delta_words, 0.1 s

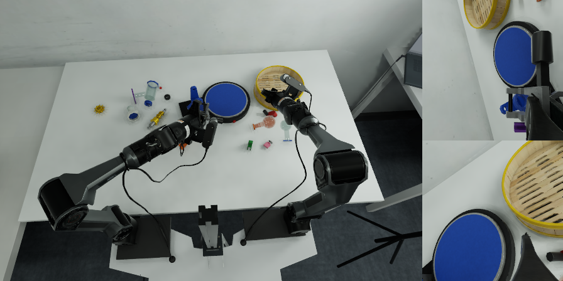R 230 764 595, -9 61 79, 87 43 -23, 31. L -36 676 440, 42 59 69, -25 81 -54, 6. Camera 924, -1 89 46, 100 1 0

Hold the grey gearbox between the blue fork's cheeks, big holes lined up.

R left 6 near 16 tipnear 5 cw 6 tipleft 9 open 1 L right 5 up 1 tipaway 1 cw 1 close 6
